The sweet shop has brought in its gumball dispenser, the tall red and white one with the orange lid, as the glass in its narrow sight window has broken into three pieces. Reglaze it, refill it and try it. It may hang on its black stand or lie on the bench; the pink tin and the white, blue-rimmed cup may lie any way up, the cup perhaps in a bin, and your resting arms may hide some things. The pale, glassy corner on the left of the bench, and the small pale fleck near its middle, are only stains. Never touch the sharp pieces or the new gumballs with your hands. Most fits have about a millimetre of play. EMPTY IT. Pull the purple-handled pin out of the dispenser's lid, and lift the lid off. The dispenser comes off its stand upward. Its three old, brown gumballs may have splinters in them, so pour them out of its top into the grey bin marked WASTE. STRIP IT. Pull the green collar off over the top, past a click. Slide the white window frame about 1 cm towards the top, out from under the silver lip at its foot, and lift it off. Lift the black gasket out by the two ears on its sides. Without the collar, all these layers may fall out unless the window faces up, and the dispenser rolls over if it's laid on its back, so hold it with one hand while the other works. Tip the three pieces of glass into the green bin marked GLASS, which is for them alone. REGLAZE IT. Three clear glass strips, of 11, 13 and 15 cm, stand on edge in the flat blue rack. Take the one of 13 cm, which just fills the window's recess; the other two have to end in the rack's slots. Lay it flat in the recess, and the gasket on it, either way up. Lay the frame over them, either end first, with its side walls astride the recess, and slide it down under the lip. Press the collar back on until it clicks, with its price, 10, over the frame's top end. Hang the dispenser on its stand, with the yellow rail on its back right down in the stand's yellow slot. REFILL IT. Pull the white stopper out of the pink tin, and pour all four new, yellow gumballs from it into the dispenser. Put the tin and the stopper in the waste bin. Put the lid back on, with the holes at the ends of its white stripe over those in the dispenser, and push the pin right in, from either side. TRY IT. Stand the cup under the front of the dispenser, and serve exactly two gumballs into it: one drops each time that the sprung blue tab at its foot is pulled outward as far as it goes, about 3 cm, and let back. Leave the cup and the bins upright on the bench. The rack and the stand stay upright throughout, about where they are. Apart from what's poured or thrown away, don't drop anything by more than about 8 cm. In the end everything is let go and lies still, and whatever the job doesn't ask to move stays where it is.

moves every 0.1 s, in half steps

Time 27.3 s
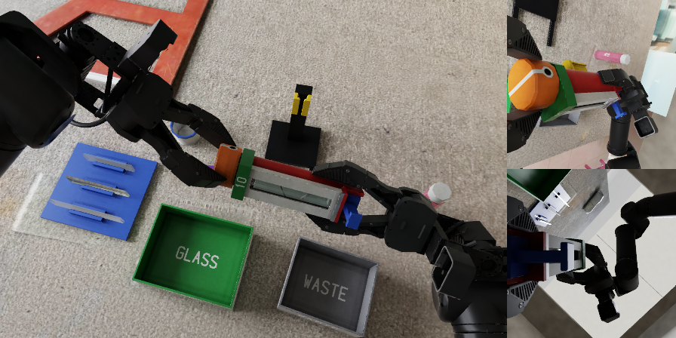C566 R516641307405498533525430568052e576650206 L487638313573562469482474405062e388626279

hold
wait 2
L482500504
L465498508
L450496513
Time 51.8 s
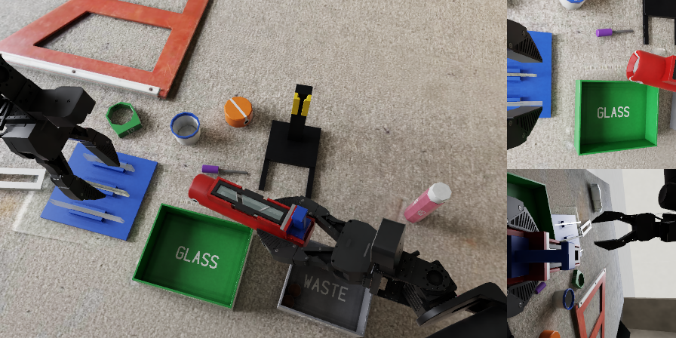C566 R501660300414528543547507588052e585645188 L435661317532594488474496404056e362594261

L622460476500514500500e552602562
L622458476500512500500e568598571
L625460473499512496500
L622460476500514498500
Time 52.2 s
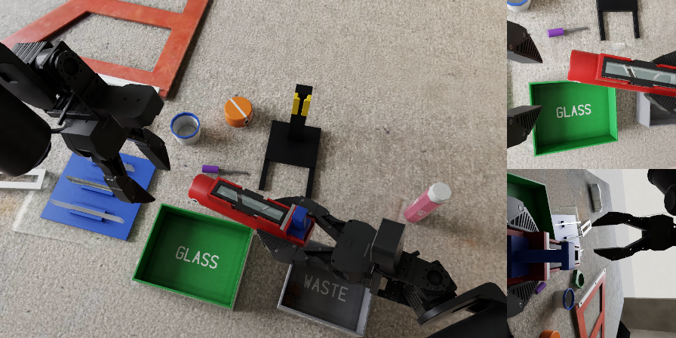C566 R501660300414528543547507588052e585645188 L459654312530594484466495406054e375610276

L619462474500514500500
L619464474500514502500e591490583
L617464475500512502500e594472578
L600468481500510502500
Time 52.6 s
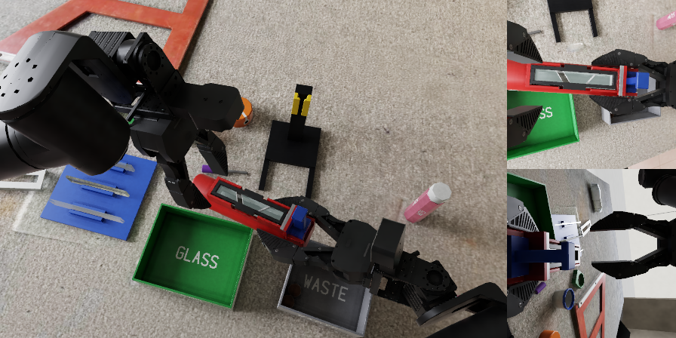C566 R501660300414528543547507588052e585645188 L483647307528594481458495409054e393610291

L586472482500510502500
L561482487498506502500
L543486493500504502500e536466523
L520494498e513472512
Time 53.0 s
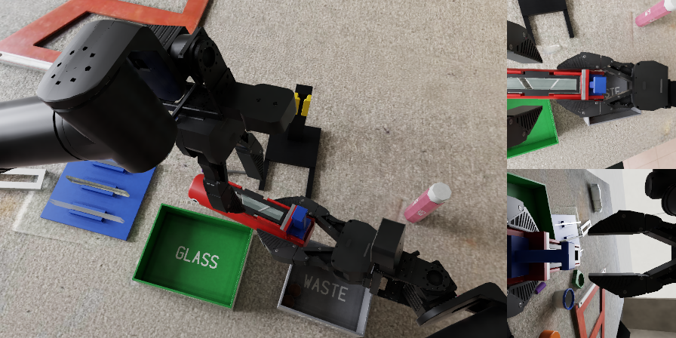C566 R501660300414528543547507588052e585645188 L495643304527594480454494411054e405606297

L505494503
hold
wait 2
L499520496
L501538494498502500500
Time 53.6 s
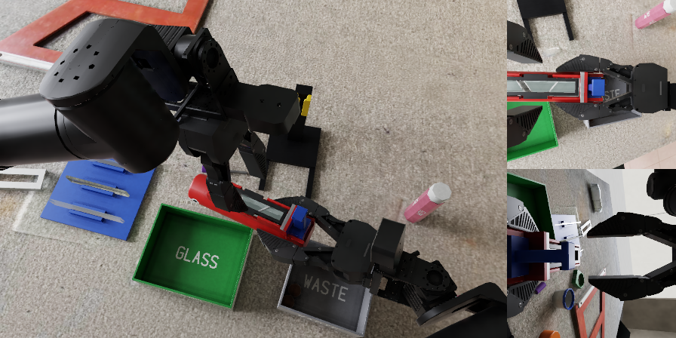C566 R501660300414528543547507588052e585645188 L495645304526594480454494411054e405605298

L502548491
L503544493e491502496
L501526496500500500469e490488500
L496506501500500500469
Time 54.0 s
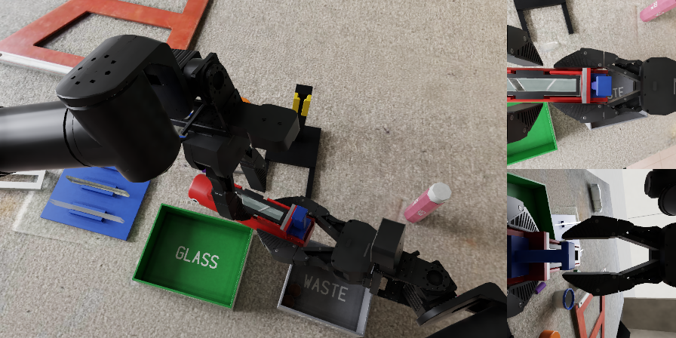C566 R501660300414528543547507588052e585645188 L496652303526594479454493412042e404607297

L498498500500500500476
L500500500500500500487
L500500500500500500487
L500500500500500500487e498488502
Le498488502
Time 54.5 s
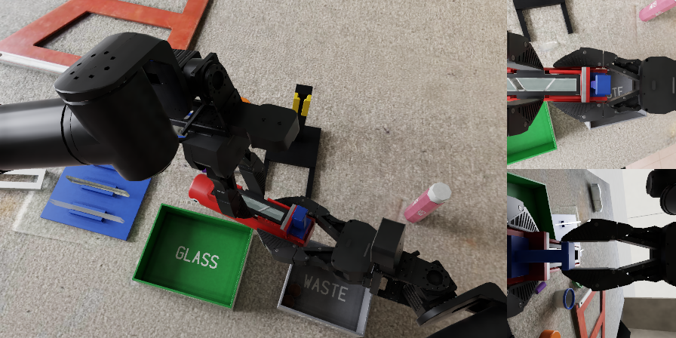C566 R501660300414528543547507588052e585645188 L496652303526594479454493412037e403605297

hold
hold
hold
L498488502
L498476502
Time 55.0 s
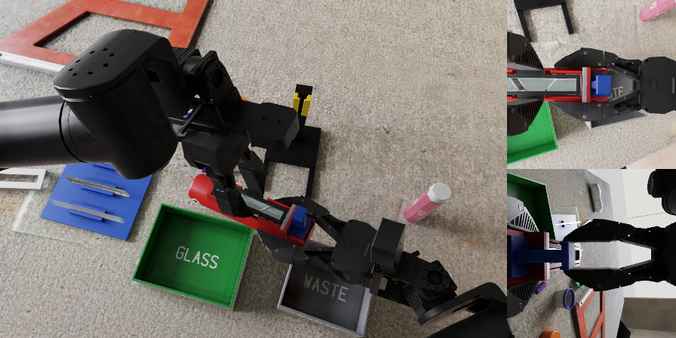C566 R501660300414528543547507588052e585645188 L495651303526594479453493412037e403604297

L497460507
L496448509
R488498501504494501490 L477438527502502500490
R476498501508488500490 L460434543e466440495
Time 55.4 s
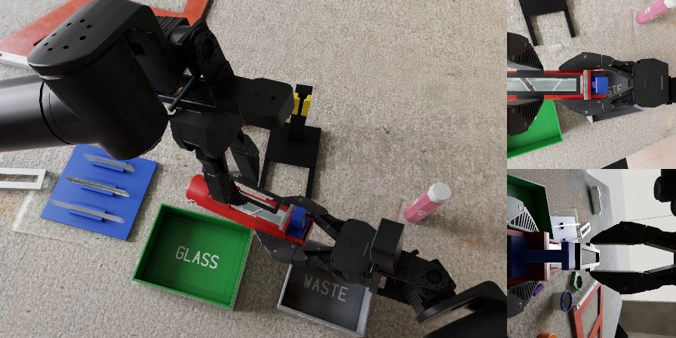C566 R500660300413527541544505590052e584645190 L492641306525594478452493413037e401598298

R453498502514480499490 L440428562504504499490e452432488
R437496503518474498490 L426424573506506501490
R425494504522468499490 L405446561505506503490
R421494505524466499490 L390466548505508503490
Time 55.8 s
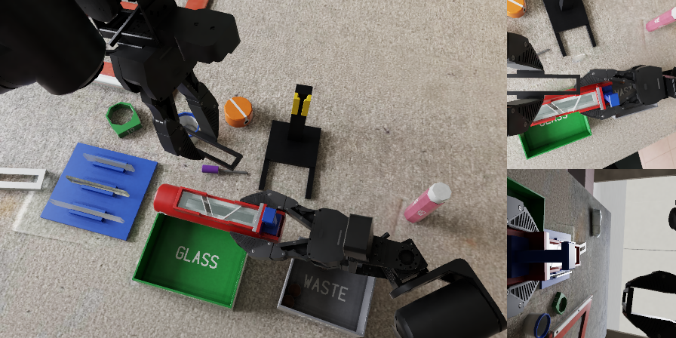C566 R487659299406523526525492596052e581648199 L475628318523595480447495415037e390588293

R432496506520472500490 L379502520504510501490
R442496506516478501490e462516551 L380526501504510501490e412496431
R460498504512484499490e469512535 L380544483503512503490e416500424
R470496504508490500490 L381546480505512503490
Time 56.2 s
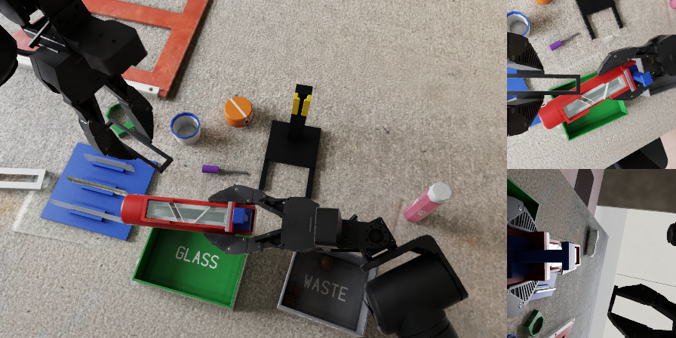C566 R476658300403521514510481598052e575651209 L450633318520596481440497420037e373588279

R487500505 L383548480505512503490
R495502503 L381550480503512503490
L381550479503510503490
L381550480503510503490
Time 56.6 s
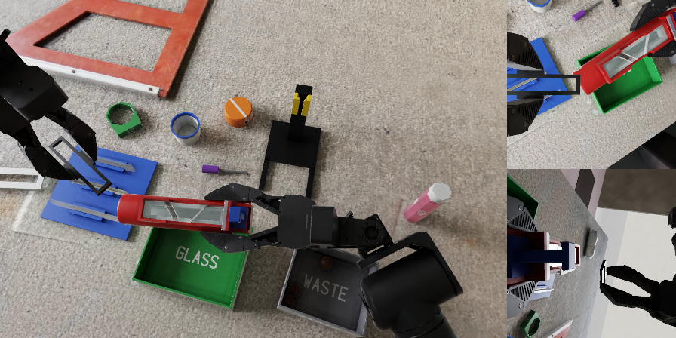C566 R475658300403521514509480597052e574651210 L426643315517597483433499426037e362588263

L388556473502510502490
L390566466502510502490
L404578453501508504490
L418586444501508504490
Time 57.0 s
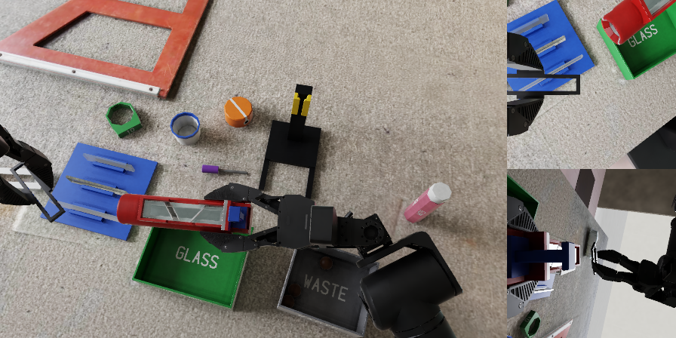C566 R475658300403521514509480597052e574651210 L405656308514598486428500431037e356587249

L436594432500508502490
L449598425e490470453
L459600423498504500490e494468464
L459598423497506503490
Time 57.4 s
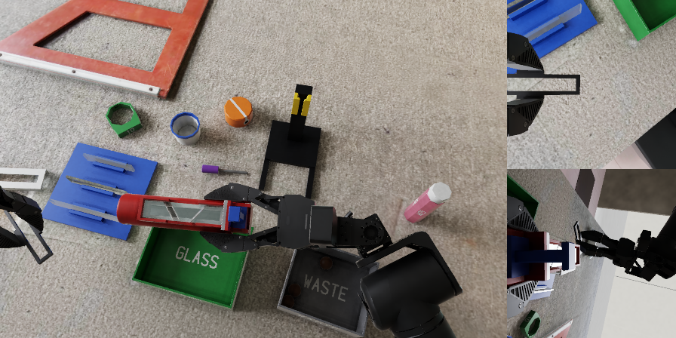C566 R475658300403521514509480597052e574651210 L395676295513598487425501434037e354583240

L474588446
L489580468
L497560488
L498542492
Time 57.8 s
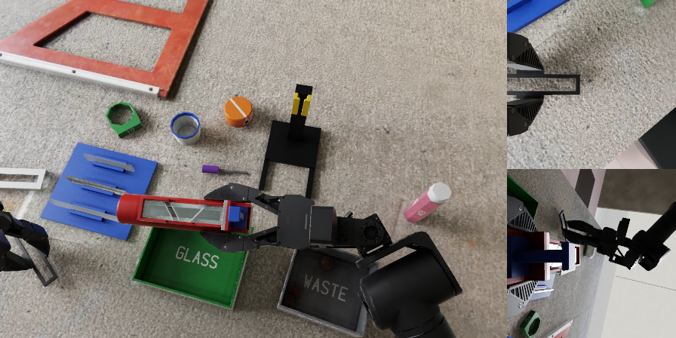C566 R475658300403521514509480597052e574651210 L393690290513598485425500434036e354584241

L500520498
L500508498
hold
hold
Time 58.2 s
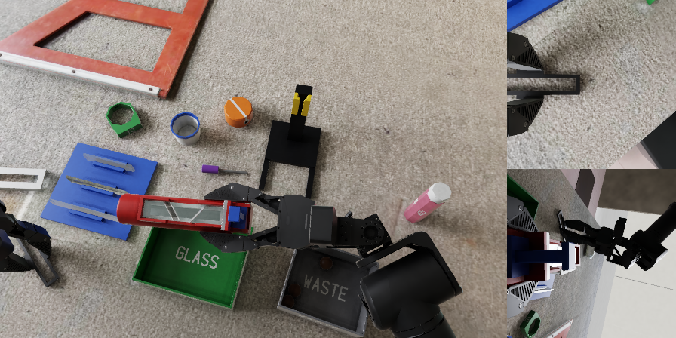C566 R475658300403521514509480597052e574651210 L392692290513598485425500434036e354584241

R500500500508498498490 L502502500500502500516
R500500502514498497490 L502502500500502502516
R500502502525496495490 L500500500500500500514
R500504502537496492490 L502500500500500500506
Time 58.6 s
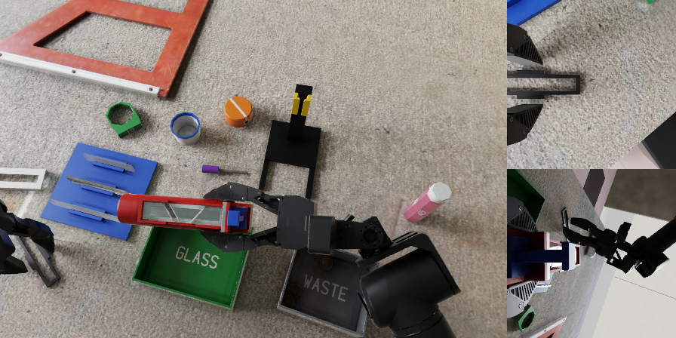C566 R475658301404522515507465593052e574651211 L392692290512598485424500435051e354584241

R501504504545494490490 L500478500
R503506503551492489490 L502454500
R504506507553494489490 L516438529505488505500
R504506507553494489490e488502513 L534436554508478509500
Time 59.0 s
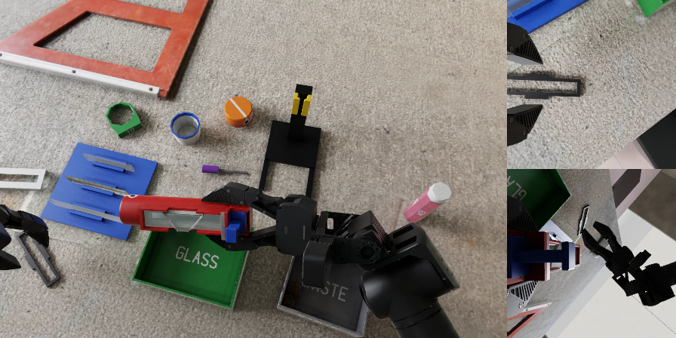C566 R475659301405524519498433574052e574650213 L394683292510599486429498430052e354583240

R501504506553492491490e487502515 L558452582513466514488
R502502510554494493490 L571472601516458519488
R504500509555494490490 L579480602514458517481
R504498507555494490490 L574480599514458517487
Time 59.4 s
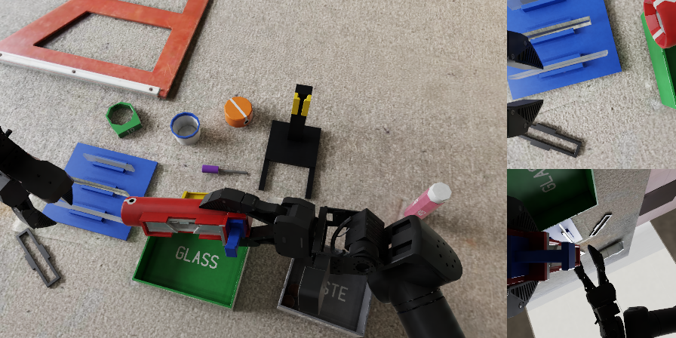C566 R475660302405523523488410541052e572650217 L406678312499600497455497411036e357588251

R504496507550492493490 L561482583512464516489
R503496505546492494490 L555486568510472510494
R503494505546494494490 L537490549508480507500
R503492503544492495490 L526492535505486505500
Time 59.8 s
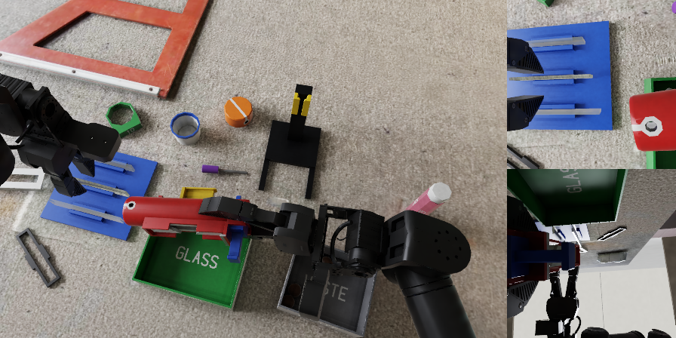C566 R475661302405520524482402507052e571650220 L415676324491600502472499404028e363595265

R501490504544492495490 L512494518503492503500
R501486506546492496490 L508496507
R500486502546492496490
R500488502546492494490
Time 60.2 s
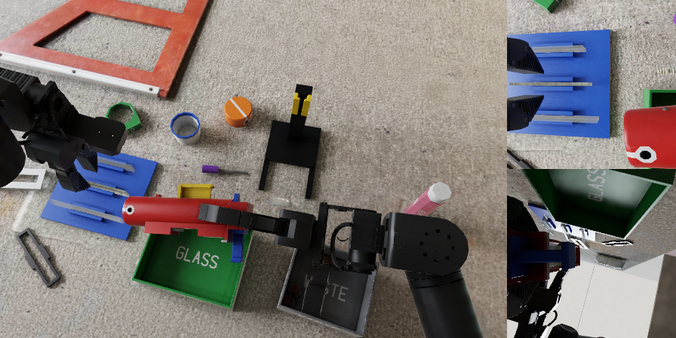C566 R475660302404516523478406474052e571650222 L416676325490599503474500403028e364596267

R500490500544492495490
R502492500544492495490
R502494498538492496490
R500496498532494495490
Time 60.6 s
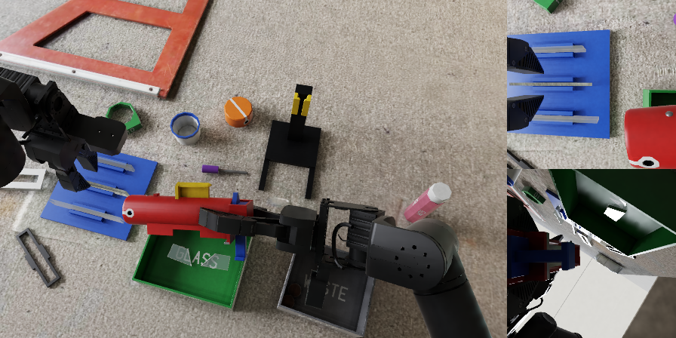C566 R475659302403513522477418447052e574648221 L416676325490599503475500403028e364596267

R499496496528494496490
R499492494526494498490
R501494494526496498490
R501494494526496497490
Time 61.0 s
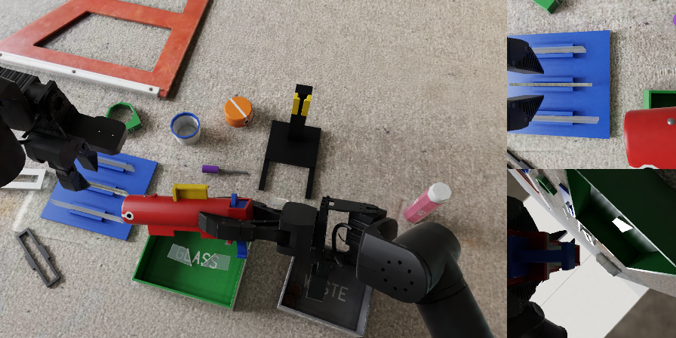C566 R475658302403511521478430432052e577647220 L416676325490599503475500403028e365596267

R499496494520496498490
R499496496514496499490
R500496498508498500490
hold
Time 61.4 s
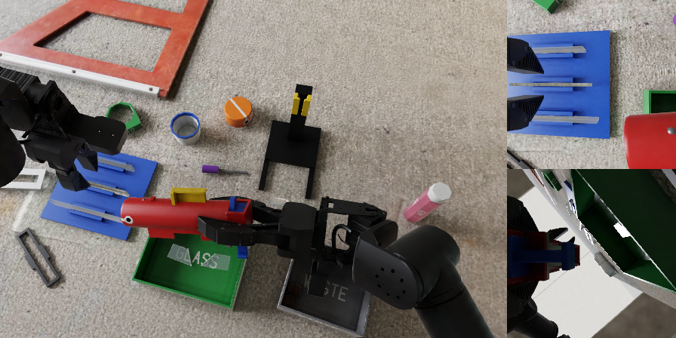C566 R475658301402510520479436426052e578646219 L416676325490599503475500403028e365596267

hold
hold
hold
hold
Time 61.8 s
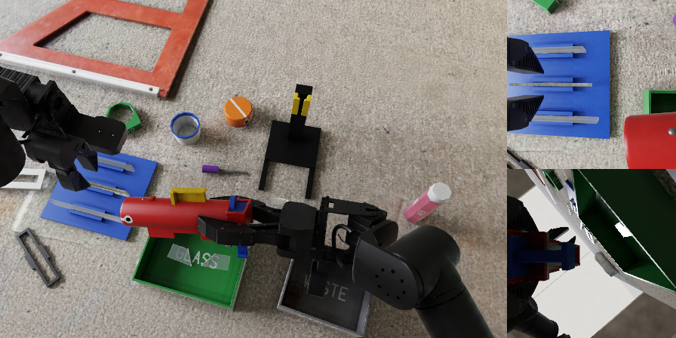C566 R475658301402510520479437426052e578646219 L416676325490599503475500403028e365596267

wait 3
R500500500492502502490
R500500500484504501490
R502502498470506504490
R502500498460508506490
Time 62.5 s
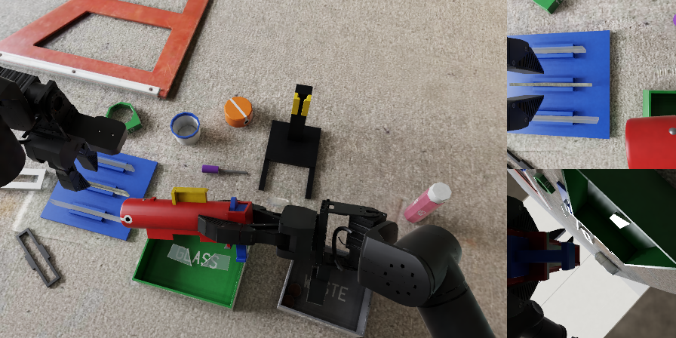C566 R475658300403511521478425437052e577647219 L416676325490599503475500403028e365596267

R502502498454508506490
R500500498452510506490
R500500498453510508490
R501500496453510508490
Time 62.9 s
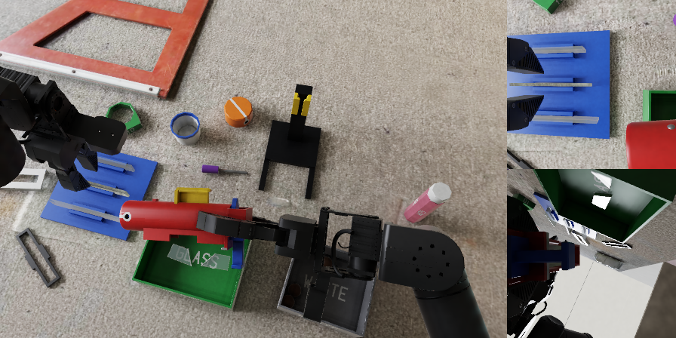C566 R475658299404515524478408468052e573649219 L416676325490599503475500403028e365596267

R502502498453510508490
R499500496453510508490
R499504494453508508490
R498504492451508509490
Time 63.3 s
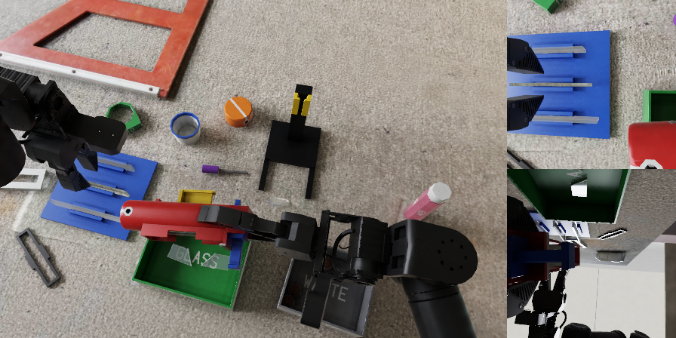C566 R475658299405518525482402502052e570651217 L416676325490599503475500403028e365596267

R498506490450508507490
R497508488452508506490
R497506486454508506490
R495504487452508506490
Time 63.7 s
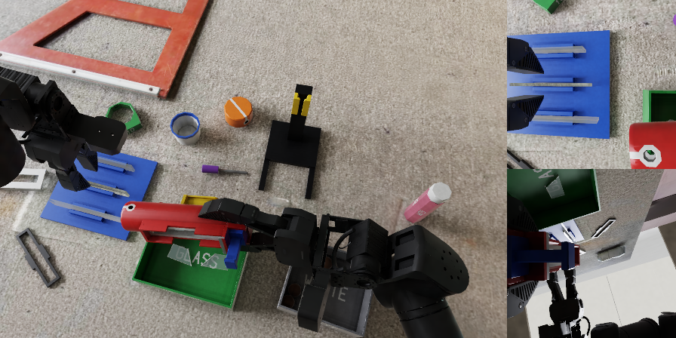C566 R476659298406523525487408538052e571652212 L416676325490599503475500403028e365596267

R496502489459506507490
R496500489466504505490
R498500490476504503490
R498496492484502503490
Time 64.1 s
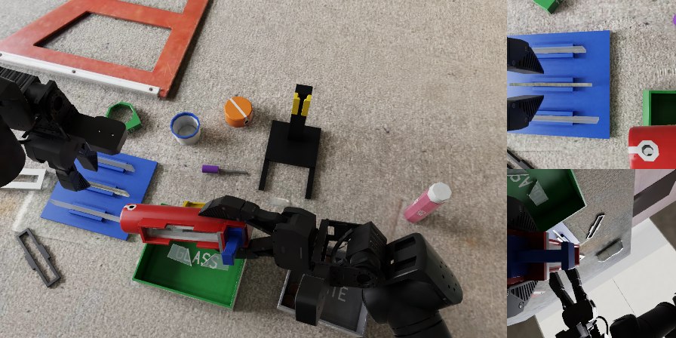C566 R475660297406526523492419558052e571652209 L416676325490599503475500403028e365596267

R499498494493500504490
R497498497
R497498497
hold
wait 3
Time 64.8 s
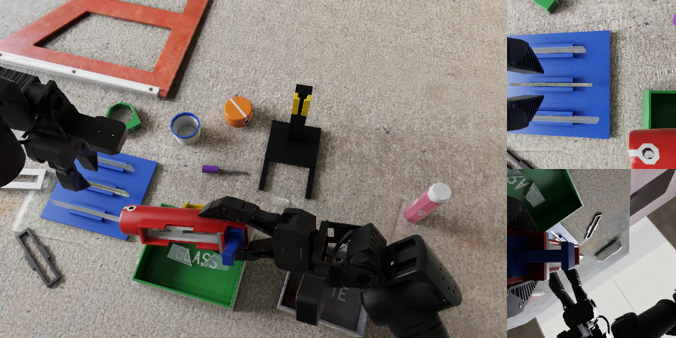C566 R475660297406526523493420559052e571652208 L416676325490599503475500403028e365596267

hold
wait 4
R512496499494500499490
R524494497487498499490
R546488496479498496490
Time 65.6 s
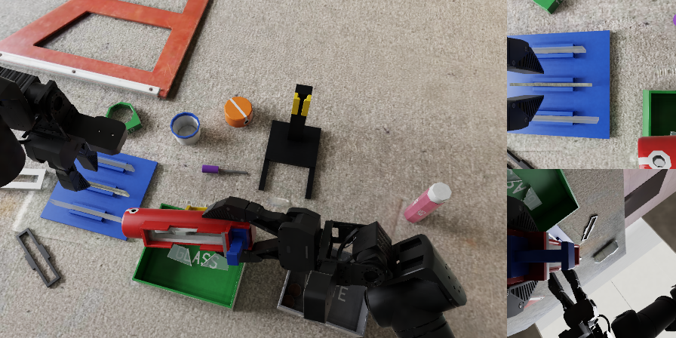C566 R478659296406527519492424565052e573651208 L416676325490599503475500403028e365596267

R560482495473498498490
R569476496469498497490
R572478495465496497490
R572476495467496497490
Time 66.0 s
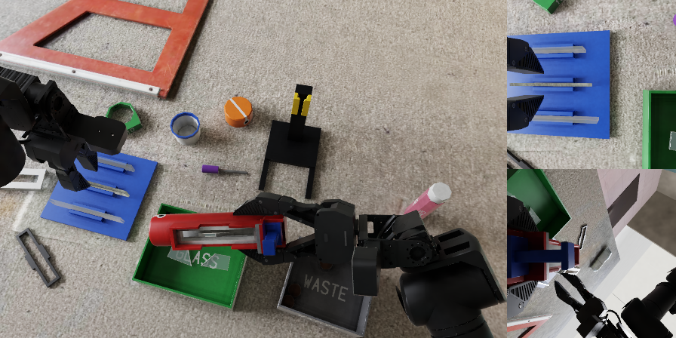C566 R491654294405531509490443581052e581647208 L416676325490599503475500403028e365596267

R573478497466498495490
R563478497472498496490e526482505
R555480498477498497490e517486504
R538486498484498499490
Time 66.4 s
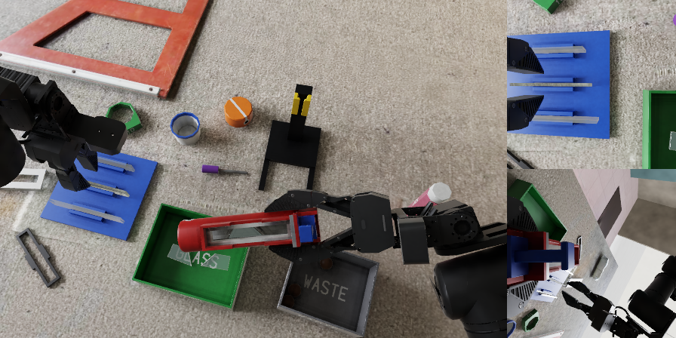C566 R502650293406533501487460591052e587644208 L416676325490599503475500403028e365596267

R529492500489498498490
R516498501493500497490
R509500502
hold
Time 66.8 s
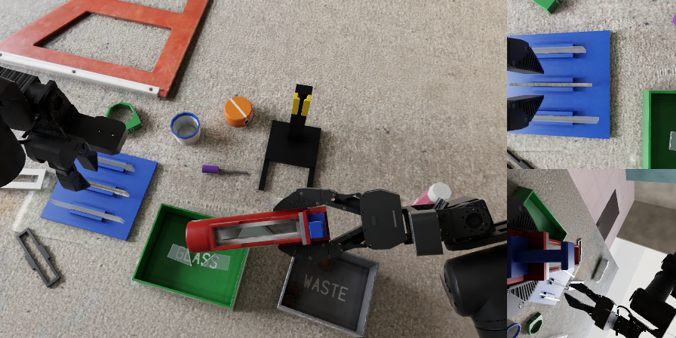C566 R505650293406534500487464592052e588642209 L416676325490599503475500403028e365596267

hold
hold
R502502502500498492490
R501504504503496485490
R497506507505494474490
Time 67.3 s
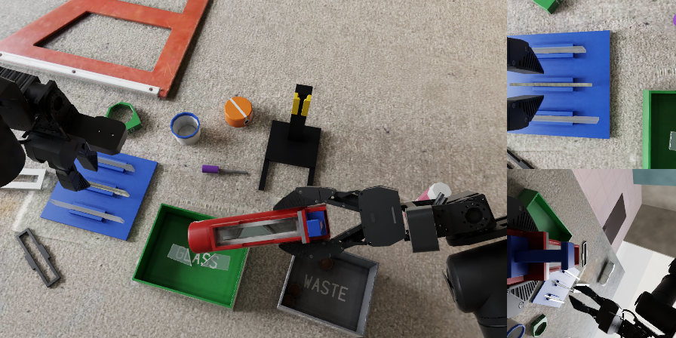C566 R505651293409541499483465592052e589641211 L416676325490599503475500403028e365596267

R495508507503492467490
R493504508505492464490
R494502509507492464490
R487502507507492464490
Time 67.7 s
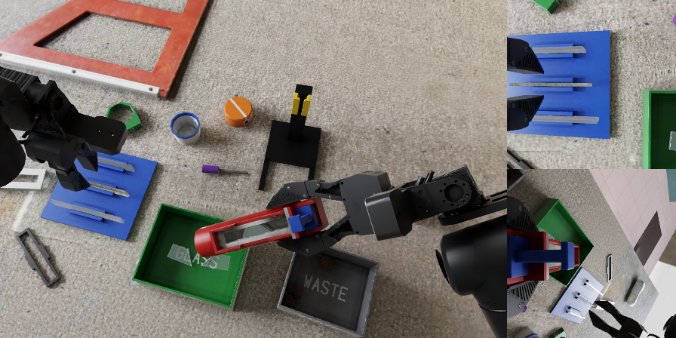C566 R504652295422562496470469590052e591636221 L416676325490599503475500403028e365596267

R483498508507492466490
R477494505505490468490
R472492504505492468490e501458569
R470490502508494470490e503452569
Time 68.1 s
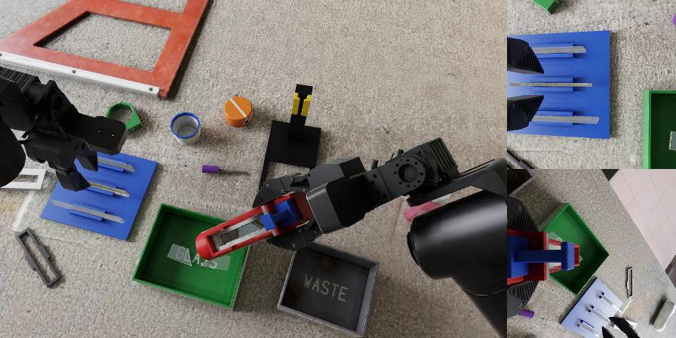C566 R500652296438579494459474588052e590631233 L416676325490599503475500403028e365596267

R474490502508494470490
R473488500506494472490
R471486498507494476490
R477488499506496482490e496448550
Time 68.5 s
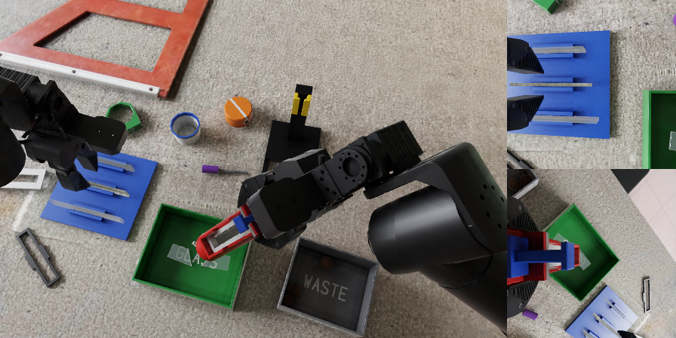C566 R495650295454588496452479585052e587624244 L416676325490599503475500403028e365596267

R484492499503498487490e504444540
R498494502504500489490
R497496503502500491490
R494496501503500493490
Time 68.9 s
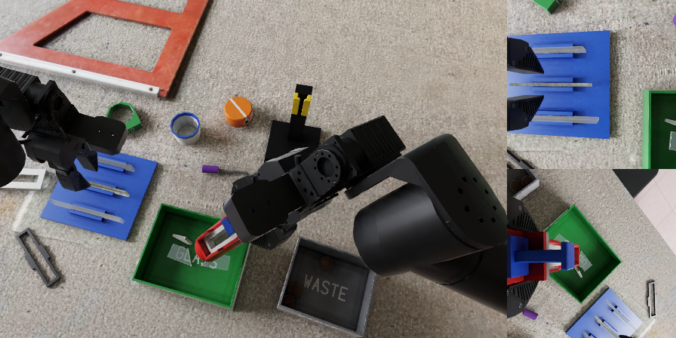C566 R493649295460591497451481585052e588616250 L416675325490599503475500403028e365596267

R494496501503500493490e503462522
Re505466515
R505498503
R503500503
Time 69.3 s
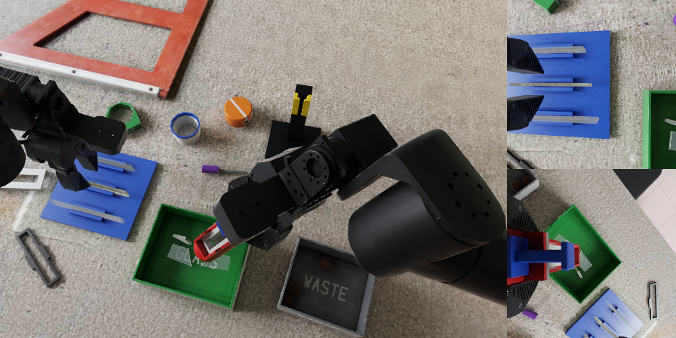C566 R492649295462592497450482585052e588612252 L416675325490599503475500403028e364596267

R501502504
R501500504
R503500503
R503500503
R503500503
R501500504
R501500504
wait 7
L499510486
L500522473
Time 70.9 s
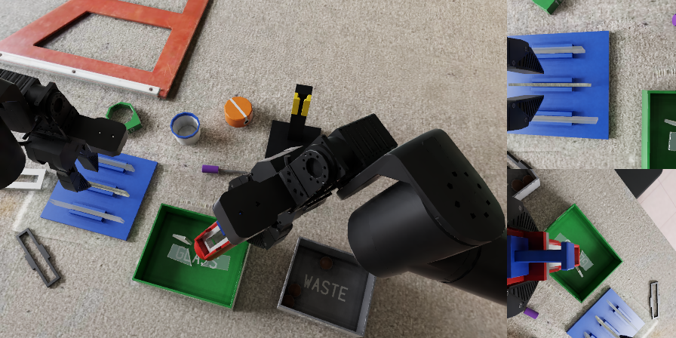C566 R492649295462592498450481585052e588612252 L416676325490599504475501403028e364596266

L497532460500500500500
L499534455502500500500
L498534453
L500534451
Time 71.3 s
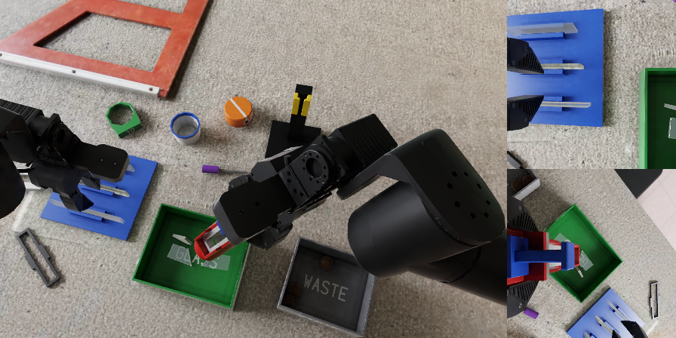C566 R492649295462592498450481585052e588612252 L417682317490599506475503403028e362595263

L497530458500502500500
L498526464
L498522470496500501472
L496522472494500499472
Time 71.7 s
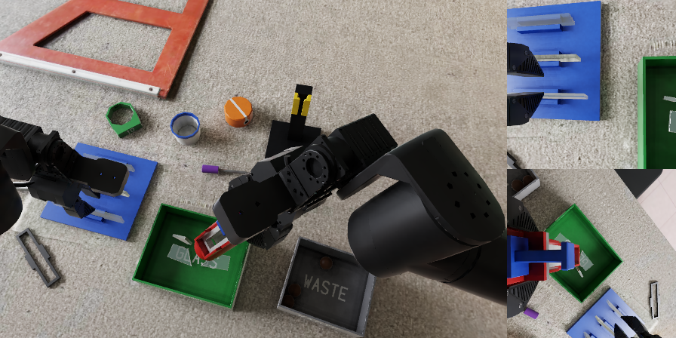C566 R492649295462592498450481585052e588612252 L417684315491599509474507404011e361595261

L496520470492500500480
L494510481494500501500
L498504490
L497504495
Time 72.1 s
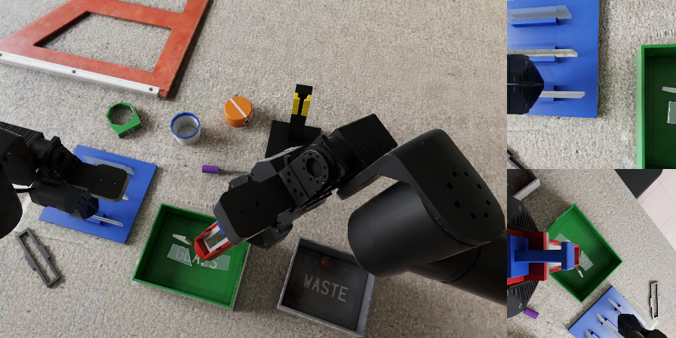C566 R492649295462592498450481585052e588612252 L417685312491599507474504404000e361595260

L497504495
L498504492
L498504492
L497504495
L497504495
L499504494
L498504492
L496504493
L497504495
L497504495
L499504494
L500488498
L498474502
L501462516
L503460524
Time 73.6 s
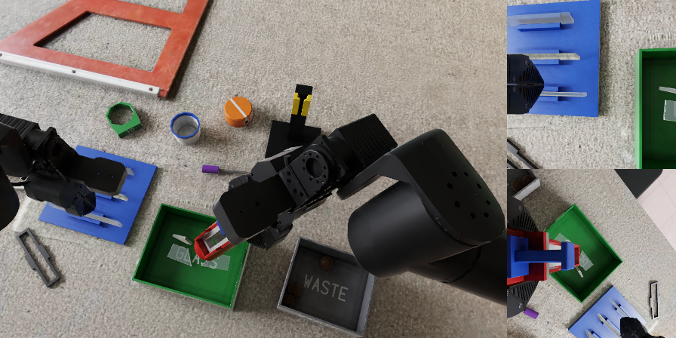C566 R492649295462592498450481585052e588612252 L417680313491599505474502403000e361594261

L501466541498500500516
L501472553496502501516
L499480551498500502526
L498486539498500500518
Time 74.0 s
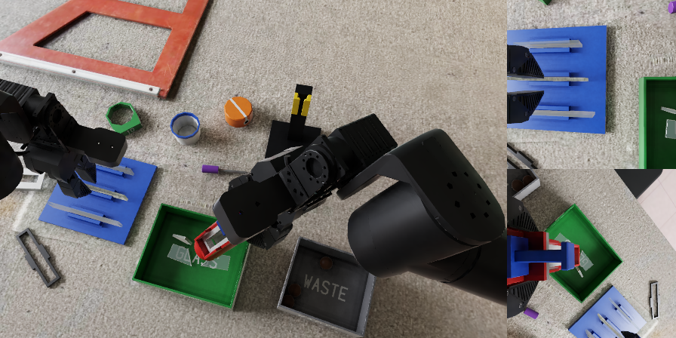C566 R492649295462592498450481585052e588612252 L417676322490599503473500404020e363595265

L498494521498500500511
L498496509
hold
hold
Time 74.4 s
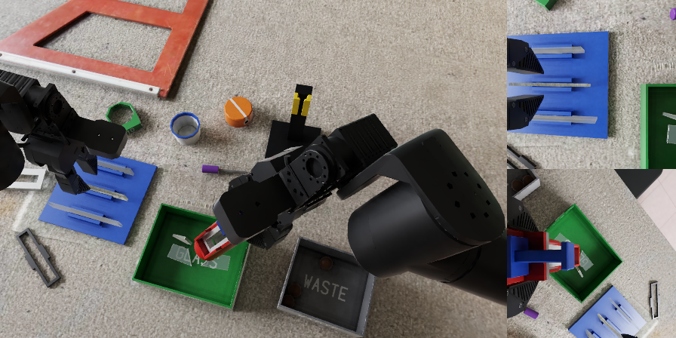C566 R492649295462592498450481585052e588612252 L417675323490599502474499404027e364596266

hold
L500514500
L500530502
L500544498500502500500
L497548497
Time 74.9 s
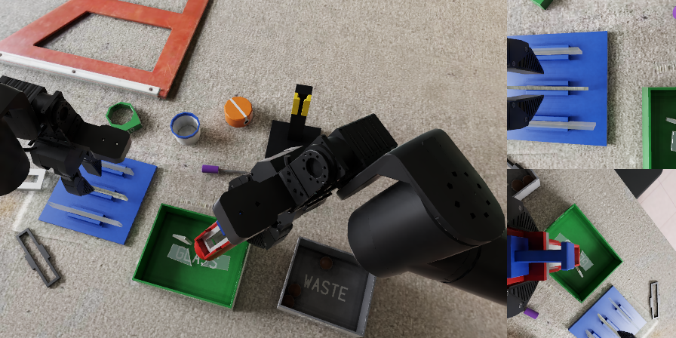C566 R492649295462592498450481585052e588612252 L417680325490599504473501404027e365597267

L497544495
L499538496
L499522496498500498472
L499510496498500498472
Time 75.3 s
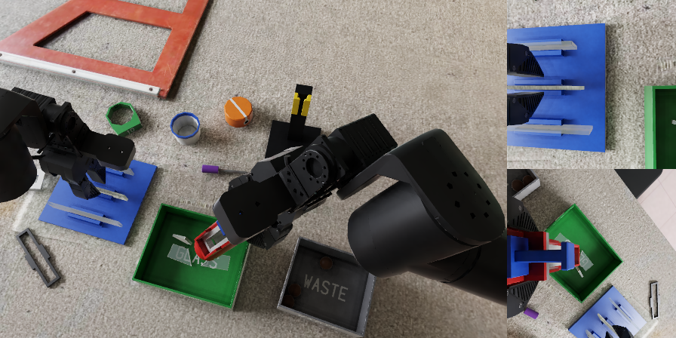C566 R492649295462592498450481585052e588612252 L417686324491600503473500404012e365598268

L498504498500500500481
L498502498500500502495
L498502498500500500495
L500502498500500500495
